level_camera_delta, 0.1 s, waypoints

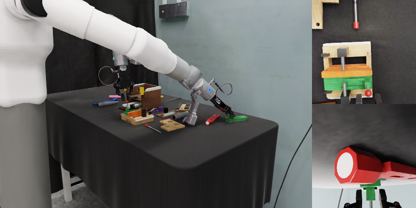R 313 329 1052, 71 67 23, -31 -1 95, 25. L -130 258 1069, 13 98 -17, -78 -1 -63, 20. Camera 360, 0 26 97, 100 1 0

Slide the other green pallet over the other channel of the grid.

R500501500499499500475 L500501500501500501501
